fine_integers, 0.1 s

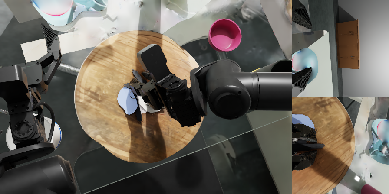R 318 -12 36, 44 11 -89, 25 -97 0, 24. L 485 232 219, 96 -11 -24, -12 -99 -1, 95. Camera 203 141 867, 7 -18 -98, -32 -94 15
31823,-1227,3565,-29750,-3839,-7203,2351,48496,23179,21871,24234,-1559,18911,9460

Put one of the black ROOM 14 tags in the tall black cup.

31807,-1250,3374,-29759,-3836,-7204,2055,48496,23179,21871,24234,-1559,18911,9460
